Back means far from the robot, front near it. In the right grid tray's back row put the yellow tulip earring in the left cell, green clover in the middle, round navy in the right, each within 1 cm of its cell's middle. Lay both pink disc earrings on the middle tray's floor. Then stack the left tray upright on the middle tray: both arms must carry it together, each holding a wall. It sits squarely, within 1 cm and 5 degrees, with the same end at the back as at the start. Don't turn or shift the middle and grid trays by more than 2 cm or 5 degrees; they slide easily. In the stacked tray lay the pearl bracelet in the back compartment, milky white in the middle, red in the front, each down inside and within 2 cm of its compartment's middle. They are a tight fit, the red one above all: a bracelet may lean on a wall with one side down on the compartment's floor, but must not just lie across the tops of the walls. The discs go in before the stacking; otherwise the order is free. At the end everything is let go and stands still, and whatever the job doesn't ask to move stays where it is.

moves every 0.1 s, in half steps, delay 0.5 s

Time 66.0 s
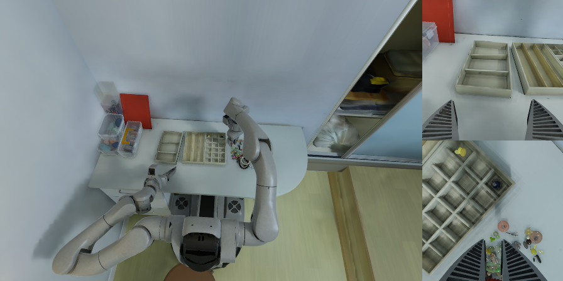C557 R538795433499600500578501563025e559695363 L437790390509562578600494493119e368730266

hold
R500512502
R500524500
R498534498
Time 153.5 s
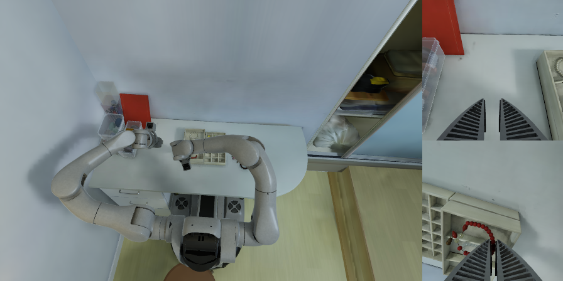C557 R468788412502589546403513479007e544679355 L426778426501587550600501496023e379678319

R502504500500500500510
R502502500500500500506
hold
hold
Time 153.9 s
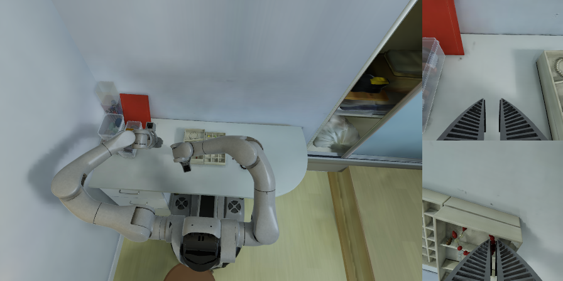C557 R468792412502589546403513479007e543681356 L426778426501587550600501496023e379678319

hold
R500490500
R500478500
R500468500
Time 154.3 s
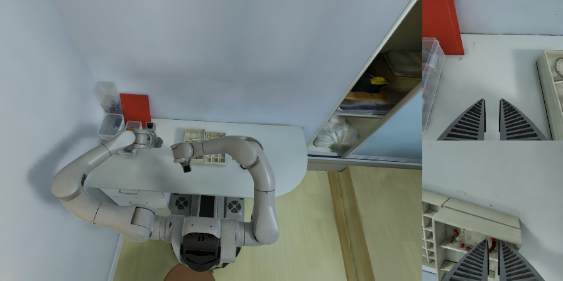C557 R468793412502589546403513479016e543681356 L426778426501587550600501496023e379678319

R500468498
R500468496
R500466496
R500478498
R500480498500500500529
R500474496500500500529
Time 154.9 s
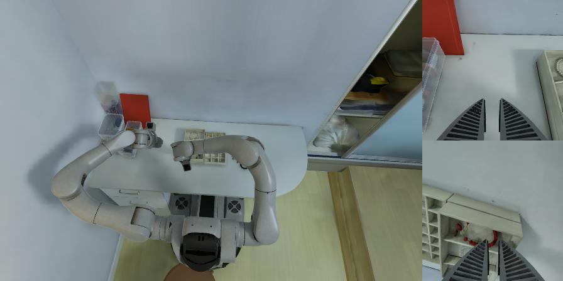C557 R469789413502588547403513479016e544680356 L426778426501587550600501496023e379678319

R498474496500500500517
R498486496
R500496496
R500498494
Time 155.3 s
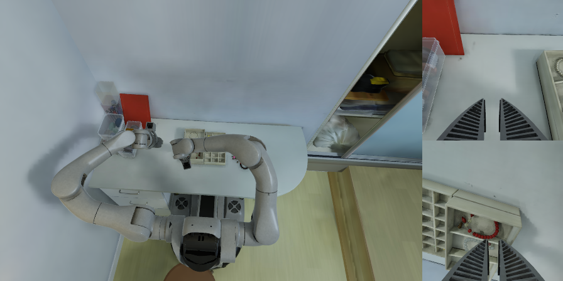C557 R469784413502588547403513479022e545678355 L426778426501587550600501496023e379678319

R500498494e494492494
R500498494
hold
hold
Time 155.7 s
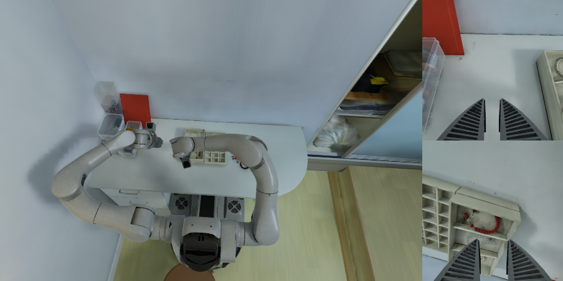C557 R469781413501588547403513479044e545676354 L426778426501587550600501496023e379678319

hold
hold
hold
hold
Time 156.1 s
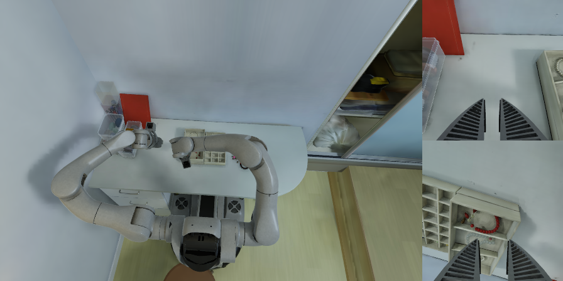C557 R469780413502588547403513479044e545676353 L426778426501587550600501496023e379678319

hold
hold
R524498506496506498500e510498499
R589496514490524499500e540488493
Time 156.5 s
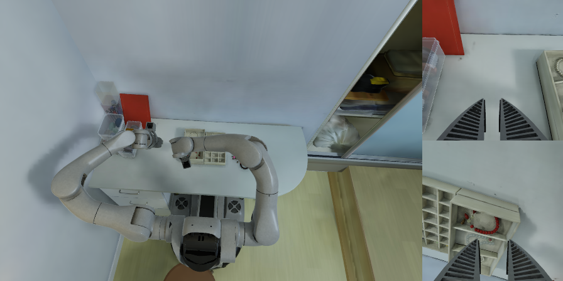C557 R469781412502588547403513479044e546675353 L426778426501587550600501496023e379678319

R664488520482548501500e579474483
R707480503474564506500e608468471
R709474475469570514500e626470458
R679474447465568522500e629478448
R634474433468560528500e617488443
R584478439474548528500e593496450
R542484459483528519500e558502466
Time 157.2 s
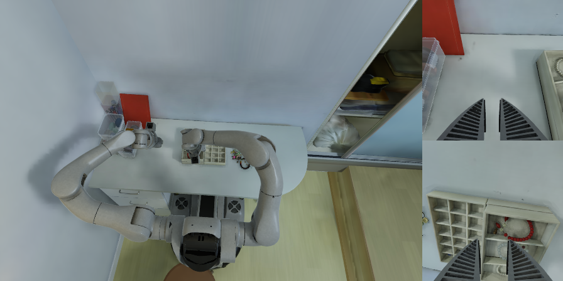C557 R492781413511593535401512501044e555673351 L426778426501587550600501496023e379678319

R515490485494510506500e523502487
R506496496
hold
hold
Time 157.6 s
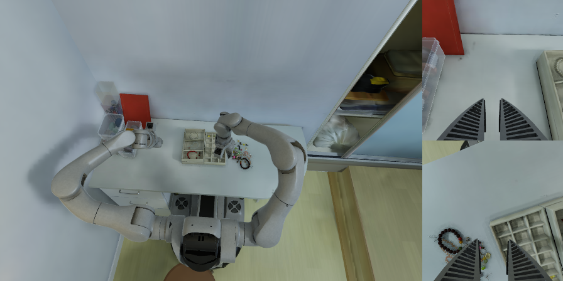C557 R525778402506600506410503544044e577669342 L426778426501587550600501496023e379678319

hold
hold
hold
hold
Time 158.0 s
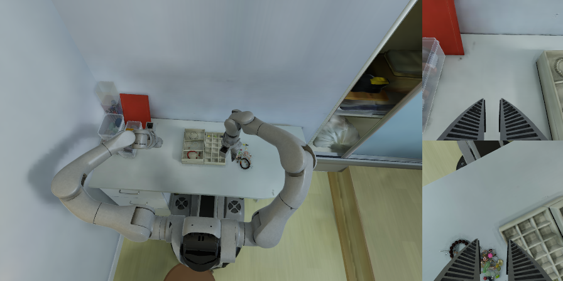C557 R528776399501600501414500551044e584669338 L426778426501587550600501496023e379678319

hold
hold
hold
hold
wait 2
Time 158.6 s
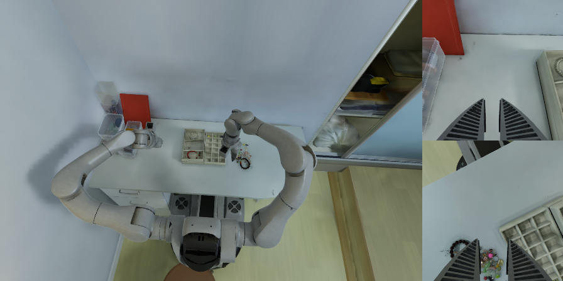C557 R528776399501600501414500551044e584669338 L426778426501587550600501496023e379678319

hold
hold
hold
hold
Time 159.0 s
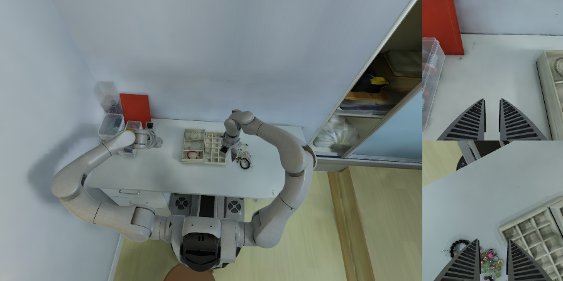C557 R528776399501600501414500551044e584669338 L426778426501587550600501496023e379678319

done
